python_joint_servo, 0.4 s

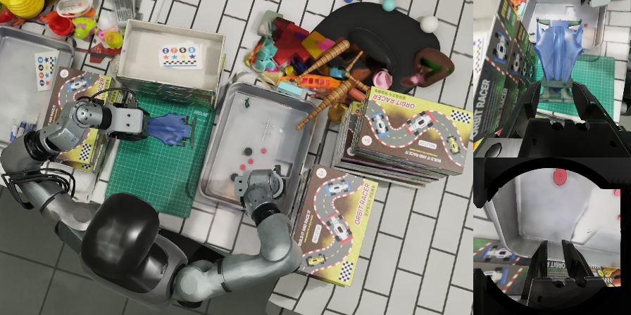R joints -122 -71 125 -20 16 30 57, 270 -222 32, 10 -26 -96, 93 38 -1, 22. L joints -69 85 -21 -26 -52 65 -59, 265 125 148, 28 -58 -76, -95 -30 -12, 47. Camera 143 -160 1256, 13 5 -99, 41 -91 0
right.servo_j([-2.125, -1.234, 2.183, -0.357, 0.277, 0.530, 0.990])
right.gripper.move(0.022)
left.servo_j([-1.201, 1.477, -0.373, -0.461, -0.901, 1.126, -1.028])
left.gripper.move(0.047)

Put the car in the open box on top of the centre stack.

left.servo_j([-1.839, 1.334, -0.783, -0.027, -0.473, 1.149, -1.442])
left.gripper.move(0.035)
